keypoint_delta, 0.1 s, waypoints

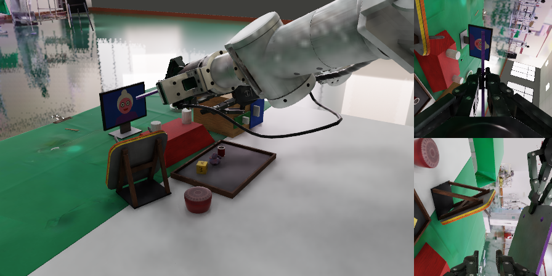R -8 320 939, -93 26 -28, -24 -97 -8, 26. L -93 243 834, -49 35 80, -33 -92 20, 5. Camera 501, 0 40 91, 100 0 0

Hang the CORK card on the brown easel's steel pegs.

R500500503501504502499496502 L481496516479534469477522467
